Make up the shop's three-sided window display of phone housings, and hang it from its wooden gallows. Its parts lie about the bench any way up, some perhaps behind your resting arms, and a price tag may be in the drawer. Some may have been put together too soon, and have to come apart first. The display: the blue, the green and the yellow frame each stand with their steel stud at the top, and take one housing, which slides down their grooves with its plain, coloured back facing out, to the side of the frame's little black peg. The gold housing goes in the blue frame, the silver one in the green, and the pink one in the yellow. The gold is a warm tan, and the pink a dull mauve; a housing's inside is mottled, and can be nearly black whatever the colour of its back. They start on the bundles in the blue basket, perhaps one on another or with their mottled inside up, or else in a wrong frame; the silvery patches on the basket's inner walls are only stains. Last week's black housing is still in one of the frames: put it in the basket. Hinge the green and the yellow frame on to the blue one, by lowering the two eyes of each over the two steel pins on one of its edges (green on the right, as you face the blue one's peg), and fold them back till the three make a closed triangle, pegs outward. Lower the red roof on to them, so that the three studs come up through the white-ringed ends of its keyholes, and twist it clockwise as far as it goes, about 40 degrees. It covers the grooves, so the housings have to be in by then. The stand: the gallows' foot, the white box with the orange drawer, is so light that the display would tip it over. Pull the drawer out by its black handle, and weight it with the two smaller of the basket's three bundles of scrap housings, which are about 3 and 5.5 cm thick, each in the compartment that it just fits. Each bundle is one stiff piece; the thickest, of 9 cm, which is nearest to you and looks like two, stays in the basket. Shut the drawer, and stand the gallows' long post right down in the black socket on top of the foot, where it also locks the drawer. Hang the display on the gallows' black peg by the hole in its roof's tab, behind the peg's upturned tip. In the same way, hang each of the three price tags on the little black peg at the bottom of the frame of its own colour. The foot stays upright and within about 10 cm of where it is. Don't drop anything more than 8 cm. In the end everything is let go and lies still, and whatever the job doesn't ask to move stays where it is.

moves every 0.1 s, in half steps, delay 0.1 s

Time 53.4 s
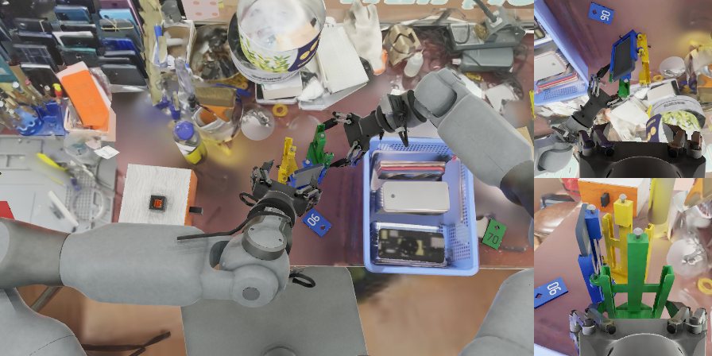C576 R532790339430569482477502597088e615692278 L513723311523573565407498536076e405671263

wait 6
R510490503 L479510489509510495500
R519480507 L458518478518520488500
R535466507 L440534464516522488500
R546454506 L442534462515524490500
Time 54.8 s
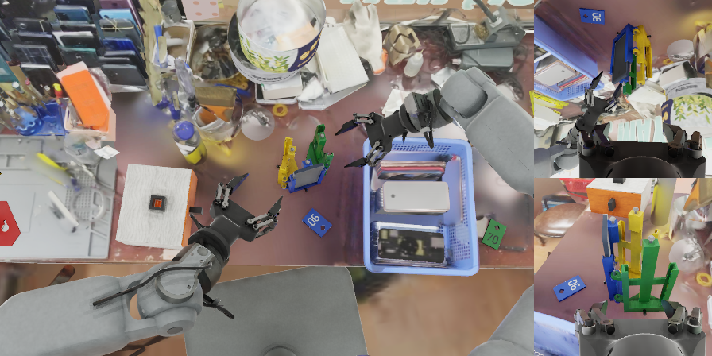C576 R543780335431570484480502598079e626685270 L500728304550553569419500559076e378674227

R553472450501508496500 L458524482509512493500
R555474449499508496500 L456526484509512493500
R539484465500506498500 L467518494506506497500
R539488467500506498500 L467522492504506497500
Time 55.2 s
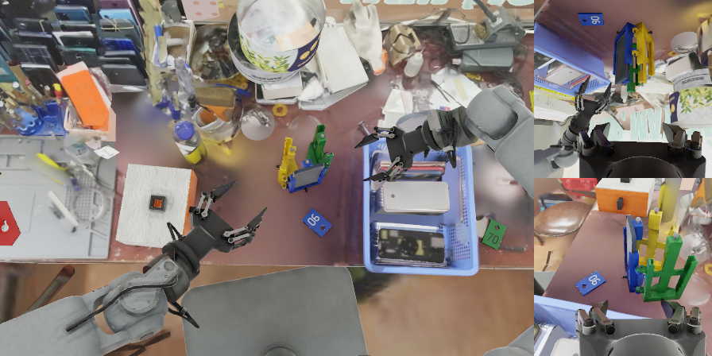C576 R553775326432572488485503599078e637678258 L494731300559544567426499567076e373672210

R544488453500508498500 L467516488511512493500
R556488445499510496500 L453528488511510493500
R542494459499506496500 L467522492504506497500
R537494462500506498500 L478516499
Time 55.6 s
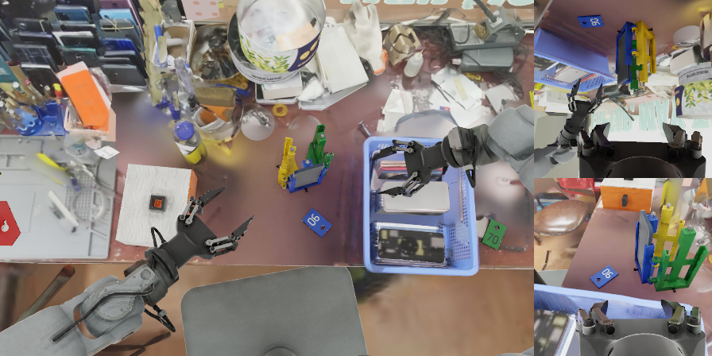C576 R561772318432573491490503599078e643673248 L488733297567536565431497573076e372671201

R542492453500506498500 L494504501
R556494443499508496500 L494504503
R539496461499506496500 L494504503
R538498458498506498500 L496502501
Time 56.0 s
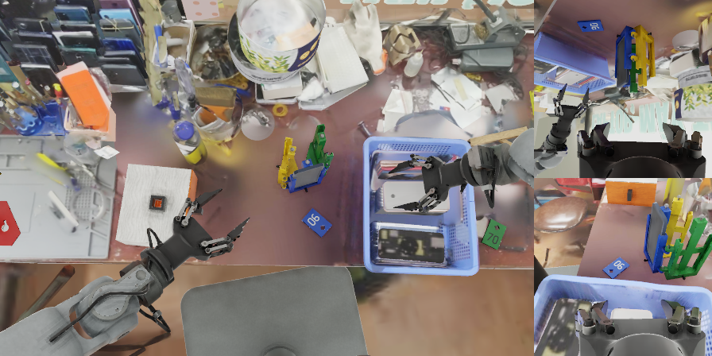C576 R569771310433574494494502600078e647668237 L487734297567537564432498573076e371671199

R543500451500508498500 L496502501
R556502443499510496500 L496502501
R540502459499506496500 L496502501
R539502461499506496500 L496504501
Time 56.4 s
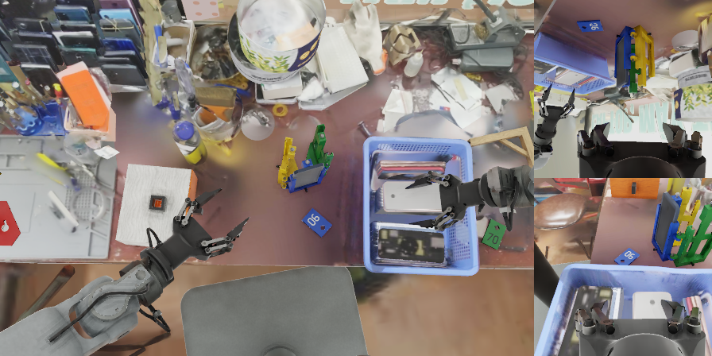C576 R577771301435576498499503600078e649663227 L487734297567537564432498573076e371671199

R543504451500508498500 L496502501
R551506446499508496500 L496502501
R540506459498506498500 L496502501
R528506469500506498500 L496502501
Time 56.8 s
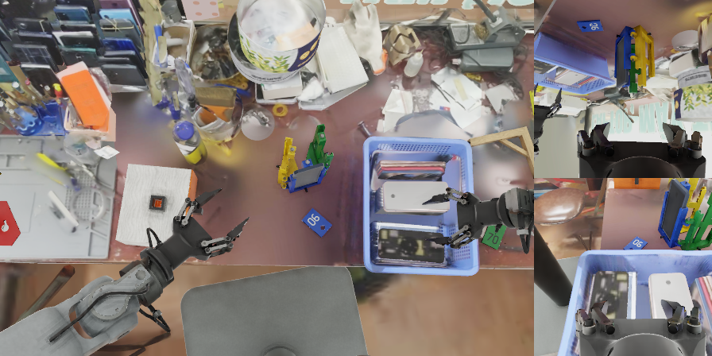C576 R585771293436577501504502600078e650658219 L487734297567537564432498573076e371671199

R528512467498506498500 L496502501
R526510469 L496502501
R521510477498504498500e501498478
R516508482e501500480
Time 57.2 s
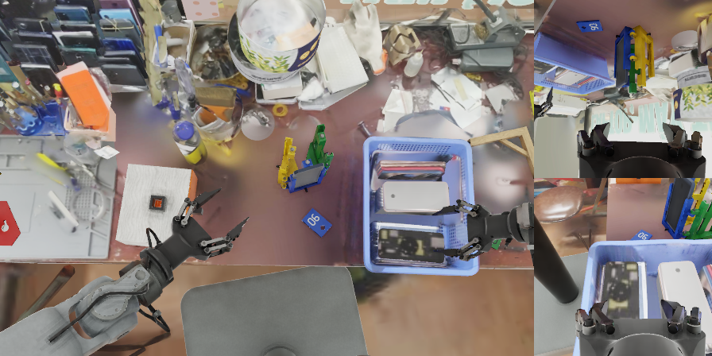C576 R590773287437578502507503600078e650655215 L487734297567537564432498573076e371671199

R511504489
R509502493
R509504493
R511504493500502498500
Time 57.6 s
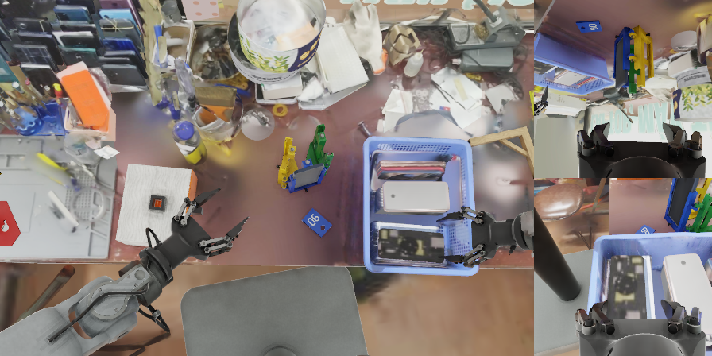C576 R592774284437578502508503600078e650654212 L487734297567537564431498573076e371671199

R511504491
R509504489
R505504491500502500500
R503502494
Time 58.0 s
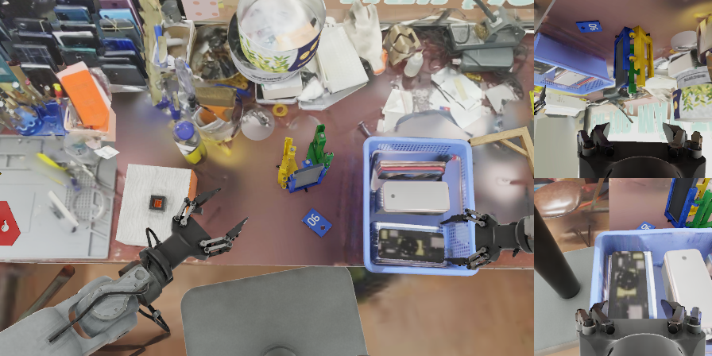C576 R594775283438579504509502600078e650654211 L487734297567537564431498573076e371671199

R501502496
hold
hold
R498518498496500498500
R497534496495502495500
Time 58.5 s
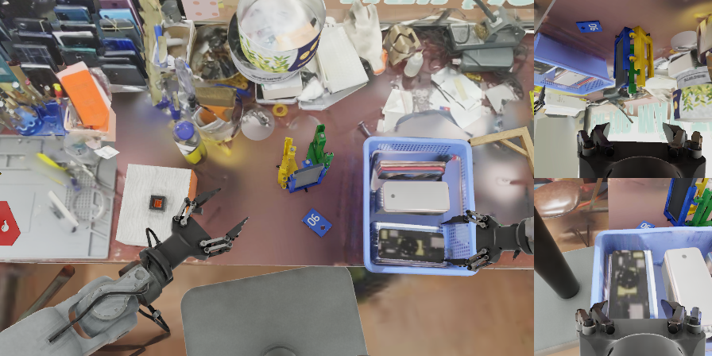C576 R594775283439579504510503599078e650654211 L487734297567537564431498573076e371671199

R495540495495500495500
R497536494
R498522498496500498500
R498516498
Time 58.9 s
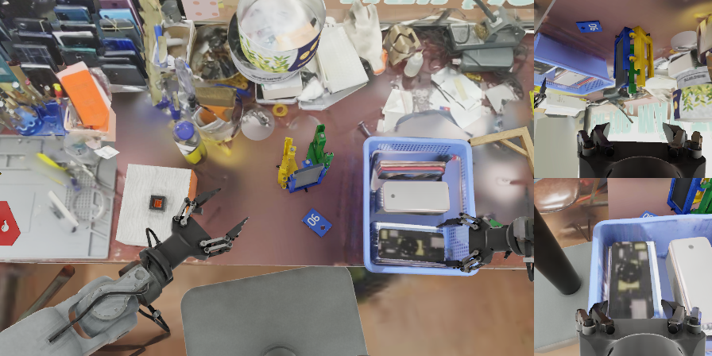C576 R593782282441581502510505599078e650655215 L487734297567537564431498573076e371671199

R498516500
R500516500
R502516498
R501510504
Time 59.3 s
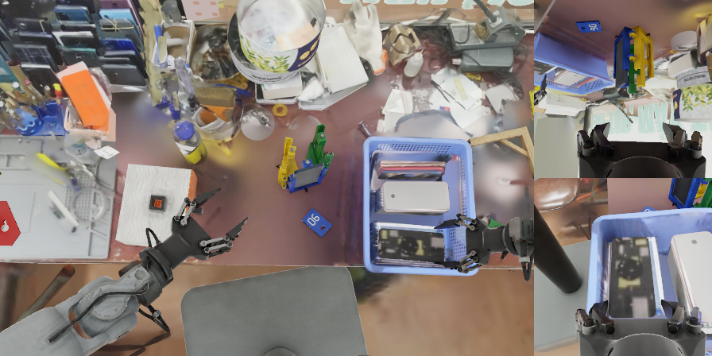C576 R593785282441581501510506599078e650656217 L487734297567537564431498573076e371671199

R501504506
R501502508
R501500510
R500498514
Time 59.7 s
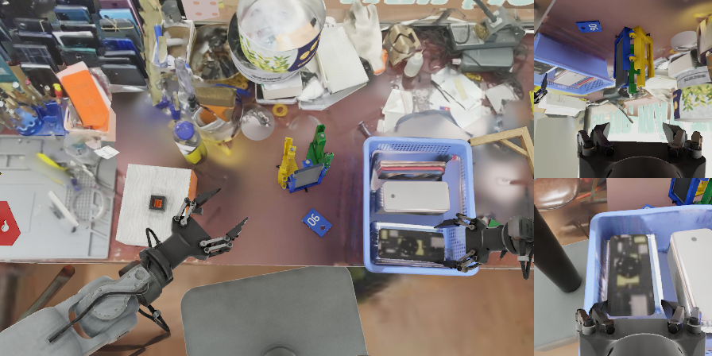C576 R593786283441581501510506599078e650657218 L487734297567537564431498573076e371671199

R500498514
R501498510
R499500506
R499498504
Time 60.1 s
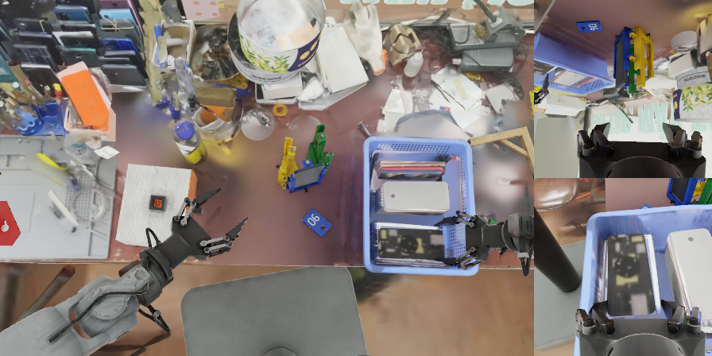C576 R594786284441581501510506599078e650658219 L487734297567537564431498573076e371671199

R499498504
R499498504
R499498504
R499498504
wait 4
R501502496503496506500
R499502492506490513500
R504508488503492508500
R505512491
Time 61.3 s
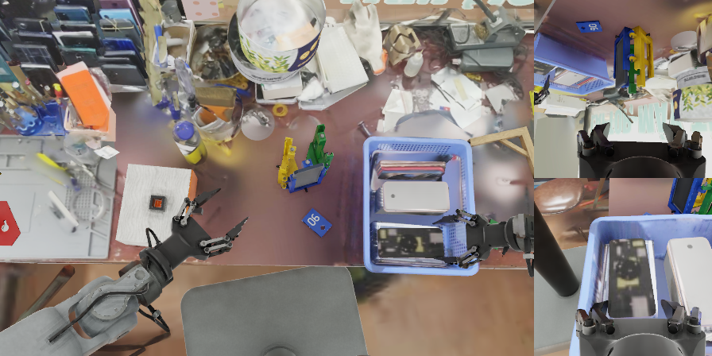C576 R593785284437578501506503600078e650658220 L487734297567537564431498573076e371671199

R501508492
R501506494
R501504494500498502491
R499502496500498502491
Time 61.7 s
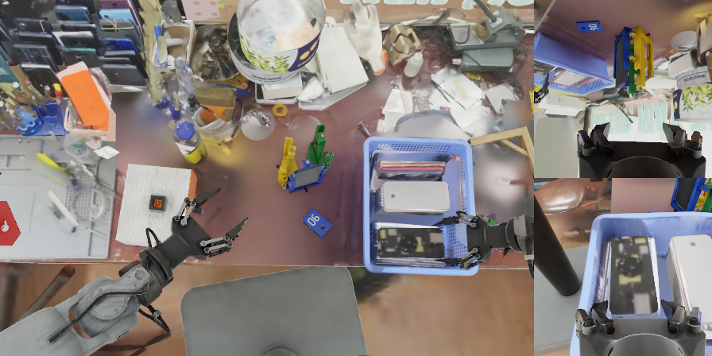C576 R593786284436577501505503600077e650659221 L487734297567537564431498573076e371671199

R501504494500500500482
R501502494500500500482
R501504492498500500482
R501504492498500500491
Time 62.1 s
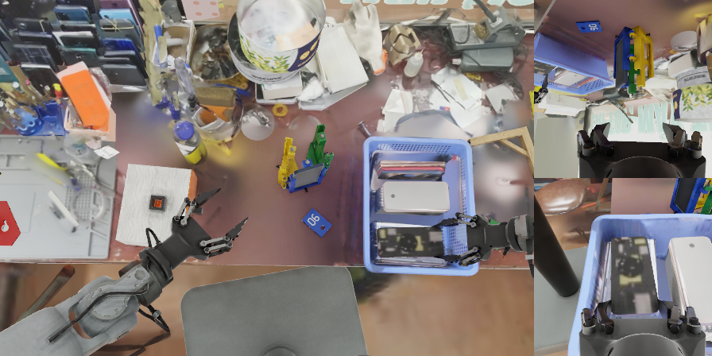C576 R593786284436577501504502600067e650659222 L487734297567537564431498573076e371671199

R501504492498500500491
R501504492498500500491
R501502492
R501502492
R501502494
R501504494
R501504494
R501502494
R501502494
R501502494
R501502494
R501502494
R501502494
R501502494
R501482494
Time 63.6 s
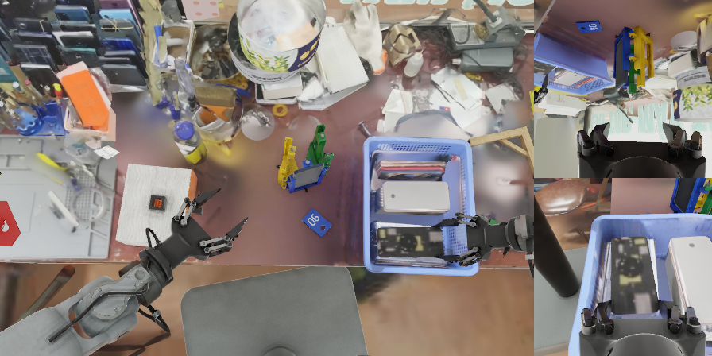C576 R593786284436576501505503600067e650659221 L487734297567537564431498573076e371671199

R501460496
R496428503
R491402523506502501490
R482390530508502501490
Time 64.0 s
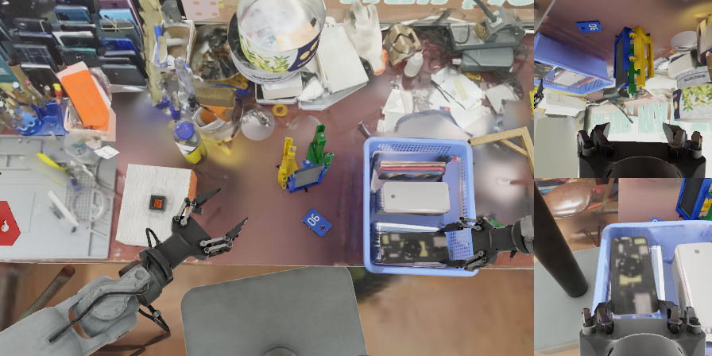C576 R593778281436577498504506600067e650656215 L487734297567537564431498573076e371671199

R476390533506502501490
R458394541506500501490
R445400547508500501490
R429410553519502509490
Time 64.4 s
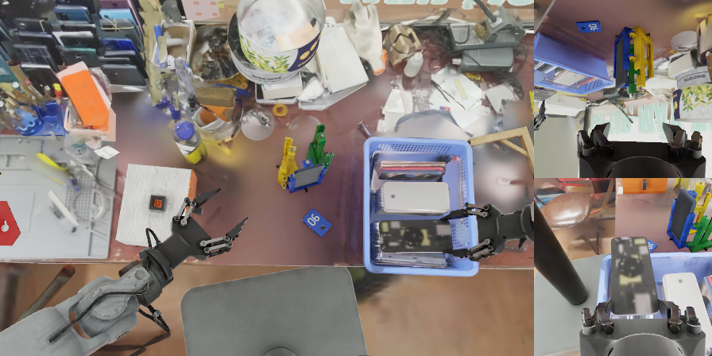C576 R588758285437578498505506600067e650653206 L487734297567537564431498573076e371671199

R422418556531504512490
R431436548529506512490
R438446542525504509490
R443454539523504509490
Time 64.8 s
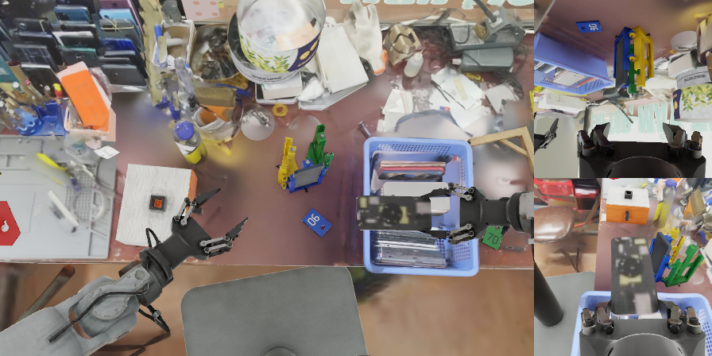C576 R574745294432572512508491599067e649653202 L487734297567537564431498573076e371671199

R441454539523504509490
R441456537523504509490
R441456537521504509490
R441456537521504509490
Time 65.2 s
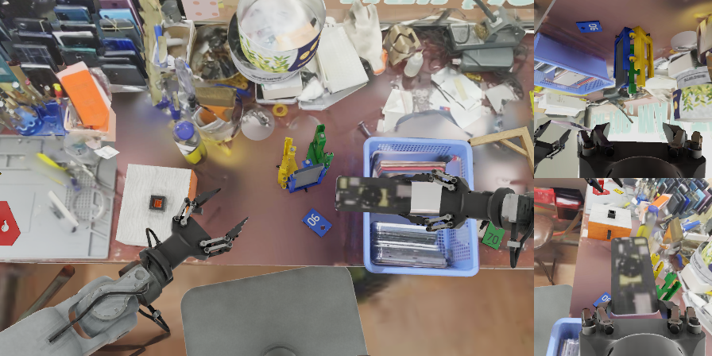C576 R563737301429566525512477596067e649654201 L487734297567537564431498573076e371671199

R439456538523504511490
R437458534521502511490
R461472519541478491490
R483484508562454474490
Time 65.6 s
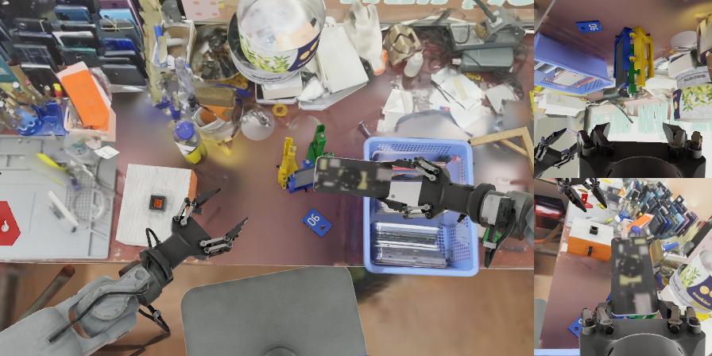C576 R553731307427558535513461591067e650655202 L487734297567537564431498573076e371671199

R495488505566450470490
R497488510568450471490
R499490510569450469490
R497490510566450470490e501522494
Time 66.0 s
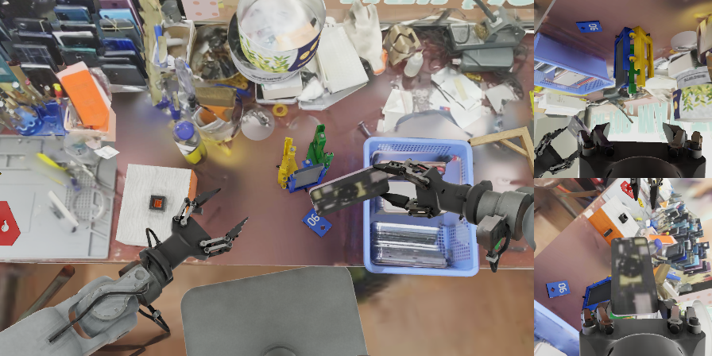C576 R552731306427559535468425559067e650657203 L487734297567537564431498573076e371671199

R495486507566450470490e501524494
R495484509568450471490
R495484507568450471490
R497488506566450470490
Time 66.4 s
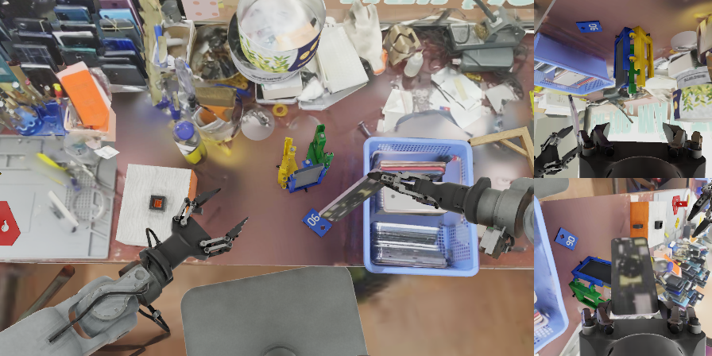C576 R552732305428559536437423500067e650660202 L487734297567537564431498573076e371671199

R497488506566450470490
R497488506566450470490
R496488503564448470490e501490508
R496490503565448468490e501488508
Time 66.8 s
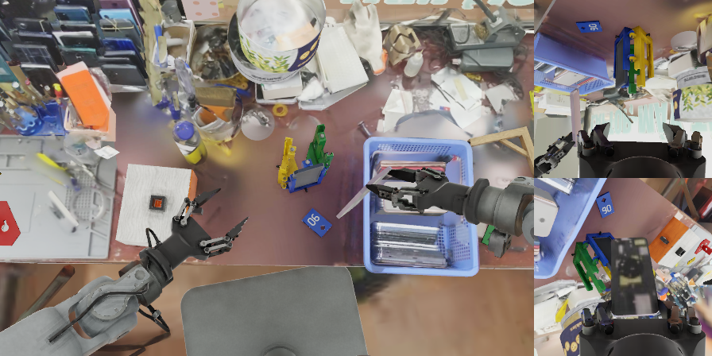C576 R552732306428558538433454442067e650662202 L487734297567537564431498573076e371671199

R498494500565448468490
R496494498565448468490
R474482513535462480490
R448468526503476492490
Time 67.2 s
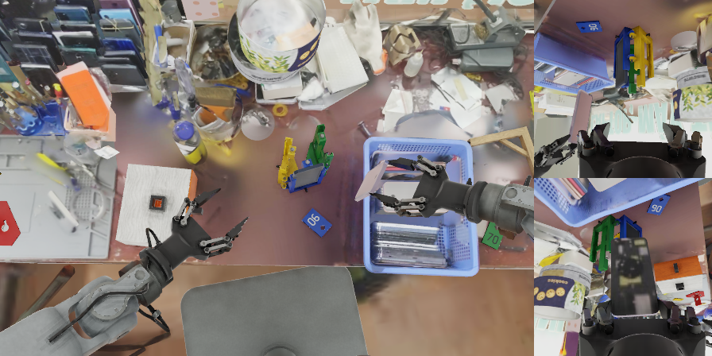C576 R552732306428558537455501411067e650661205 L487734297567537564431498573076e371671199

R435458538497476496490
R432458540497476494490
R432458542497476494490
R429458537497476496490
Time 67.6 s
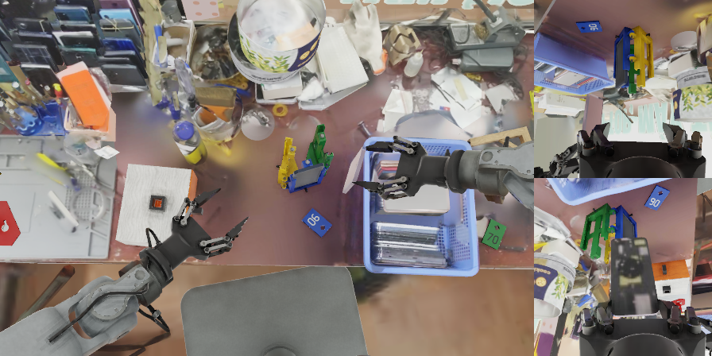C576 R542727312427564523469499405067e650664223 L487734297567537564431498573076e371671199

R430462539500486498490
R430462539502494500490
R433464536
R431468537
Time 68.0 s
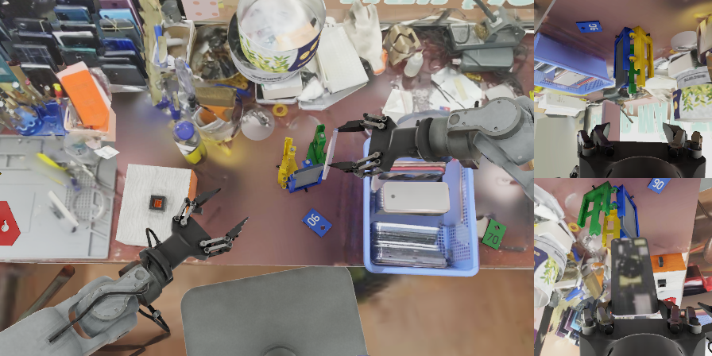C576 R530722319427566517476498403067e646666241 L487734297567537564431498573076e371671199

R431476535
R435480532
R455482520
R468498514
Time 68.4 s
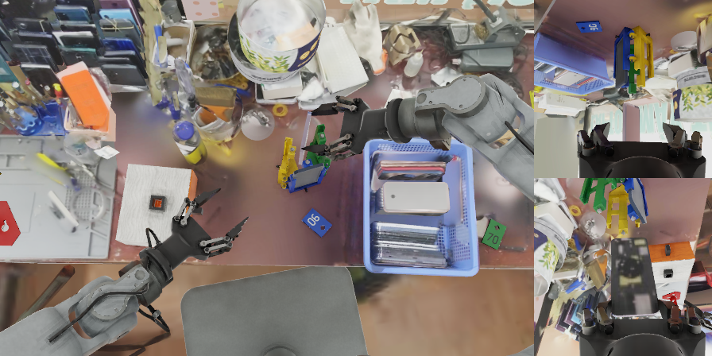C576 R518720326427566517477498403067e641666253 L487734297567537564431498573076e371671199

R476510513
R479516509
R483514506e490490517
R485510506e492488513
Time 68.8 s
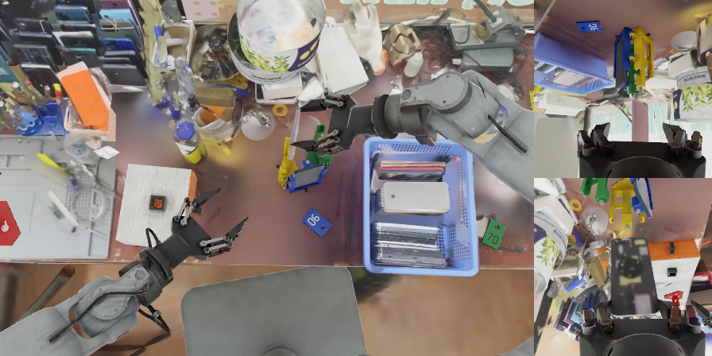C576 R514723328426566517477499403067e639667258 L487734297567537564431498573076e371671199

R489502507
R489498507
R489498505
R489500505
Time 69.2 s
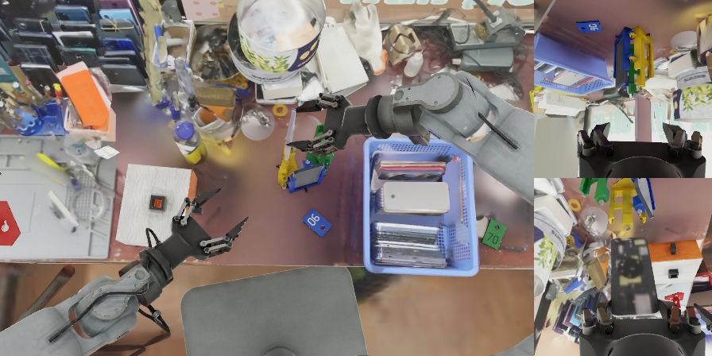C576 R512725329426566517477499403067e637666260 L487734297567537564431498573076e371671199

R492502503
R492502503
R494498503
R494494501
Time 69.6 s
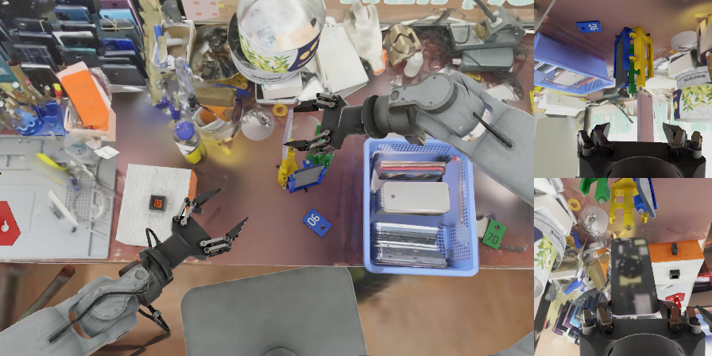C576 R511727330426566517477499403067e637666261 L487734297567537564431498573076e371671199

R496492501
R498492502
R498492502
R496492501
R496492499
R496492499
R498492500
R498492500
R496492499
R496492499
R498492500
R498492500
R499512504498498504490
R501532508493498505490
R507544505494500501490
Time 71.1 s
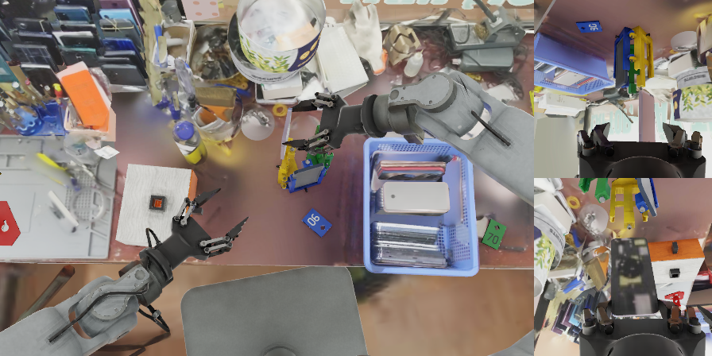C576 R511729330425565516477498403067e636667261 L487734297567537564431498573076e371671199

R506538501
R502530498
R502526500
R500512500
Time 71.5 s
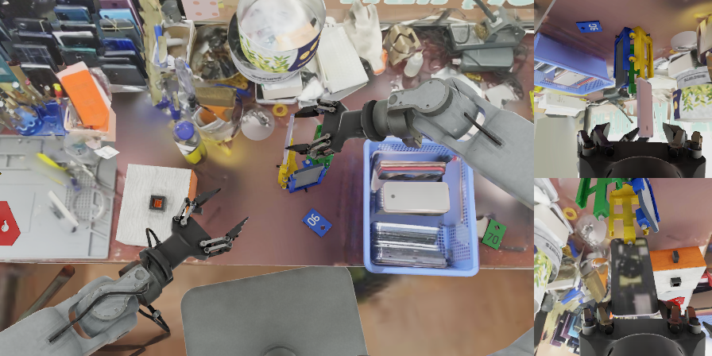C576 R513737331425565515477496403067e636668262 L487734297567537564431498573076e371671199

R498508502
R498508504
R498506502
R498504502
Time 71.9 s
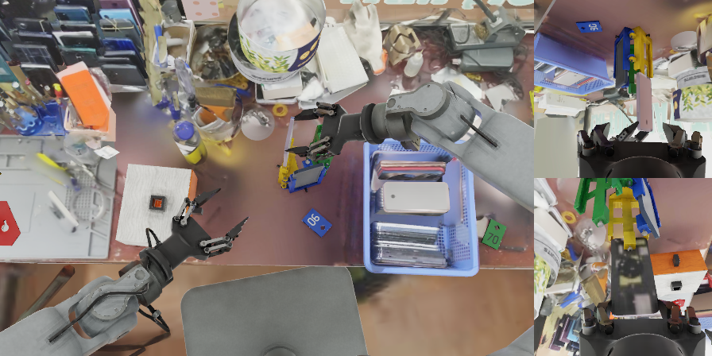C576 R513740331425565515477496403067e635669262 L487734297567537564431498573076e371671199

R498504502
R498506502
R498506502
hold
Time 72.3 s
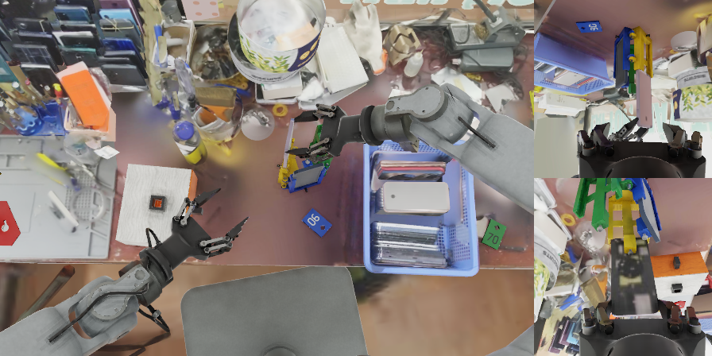C576 R513742331425565515477496403067e635670263 L487734297567537564431498573076e371671199

R498502502
R498504502
R498504500
hold
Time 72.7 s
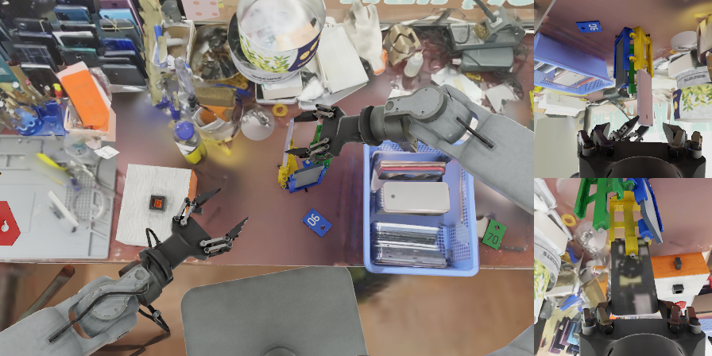C576 R513743331425564515477496403067e635670263 L487734297567537564431498573076e371671199

hold
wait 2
R498512500498502500490
R498524502
R500548500
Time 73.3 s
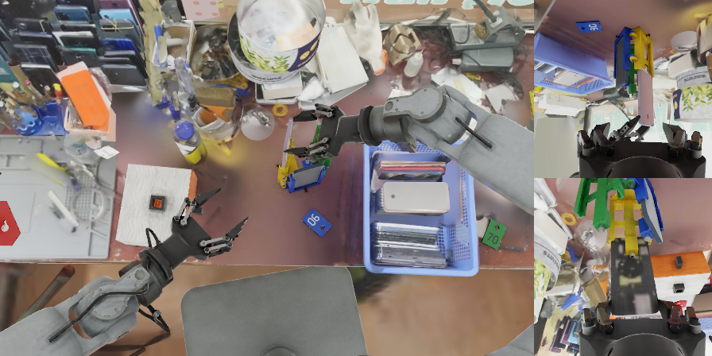C576 R512743331424564515477496403067e635671263 L487734297567537564431498573076e371671199

R506570499
R517590496495504493490
R525598491493504491490
R528590487491504491490
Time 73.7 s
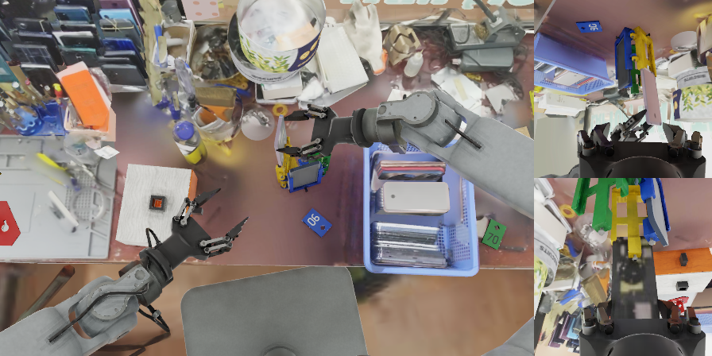C576 R508748333422560517478498403067e633673265 L487734297567537564431498573076e371671199

R528586487491504489490
R500500500500500500490
R500500500500500500490
R508500501
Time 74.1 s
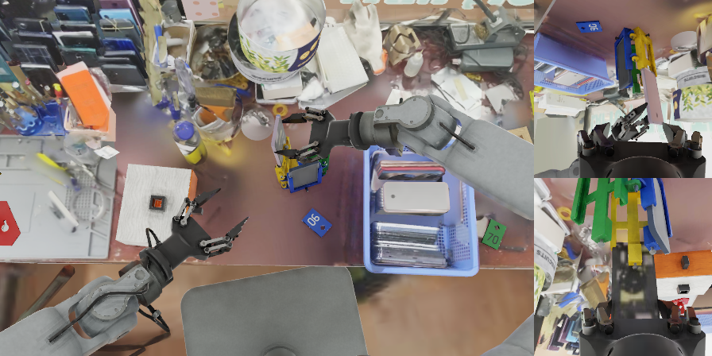C576 R507750333421559517478498403067e632674266 L487734297567537564431498573076e371671199

R504496501
R508494501500502500514
R510494499501502504510
R512492500501502506507
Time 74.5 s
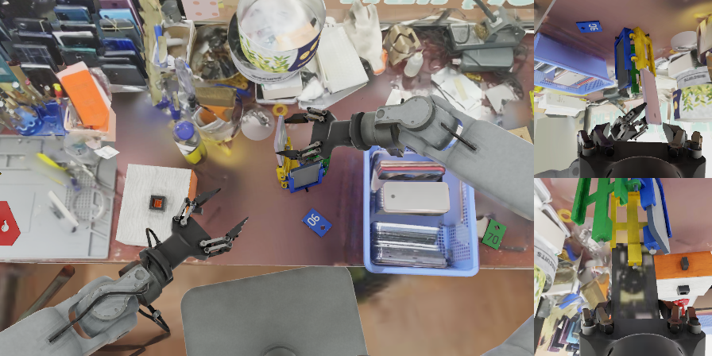C576 R508750333421559517477498403072e633674265 L487734297567537564431498573076e371671199

R512494498501502506500
R512490498503502508500
R512492498501502508500
R514494498501502506500
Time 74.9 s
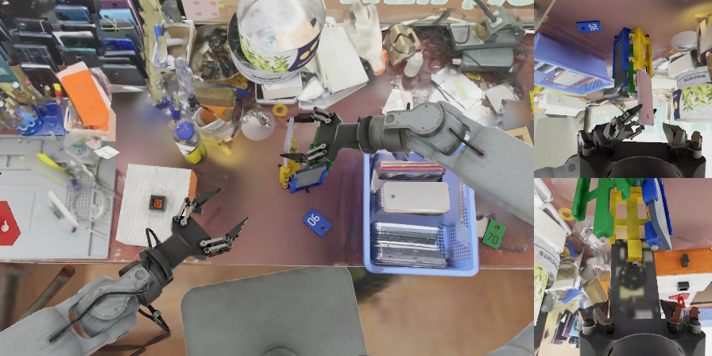C576 R511750332419555518476498403076e635674263 L487734297567537564431498573076e371671199

R512494500501502506500
R510494499501502506500
R508494499501502506500
R510494499501502506500
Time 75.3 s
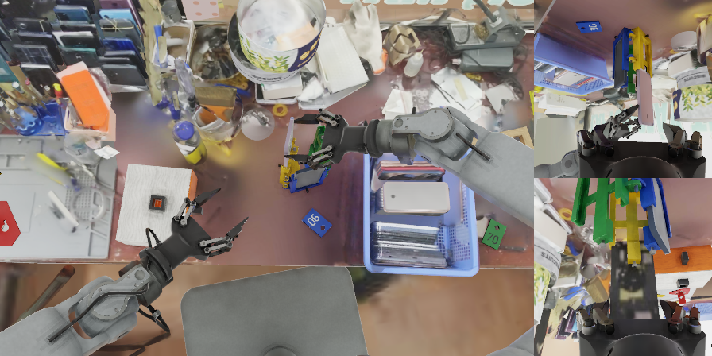C576 R513750332417552520475498403076e636674260 L487734297567537564431498573076e371671199

R508494499
R506494501
R500492500
R498492502
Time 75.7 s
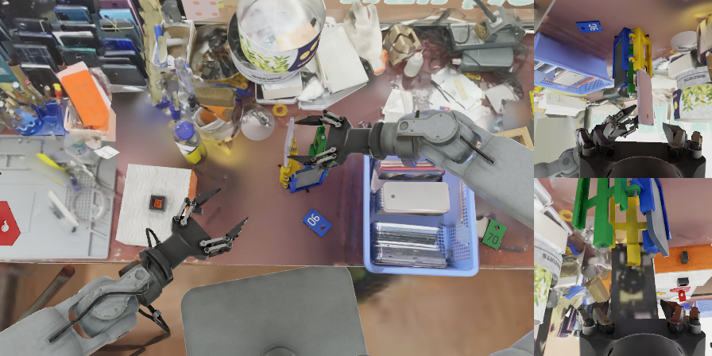C576 R514750331416550520475497403076e637674259 L487734297567537564431498573076e371671199

R498492502
R500492502
R500492502
R500492502
R498492502
R498492502
R498494502
R500494502
R500494502
R500496502
R500496502
R500496502
R500496502
R500496502
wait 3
R498494504499500490505
R493488505497500479505
R485472506497498473500
R481470504498496471500
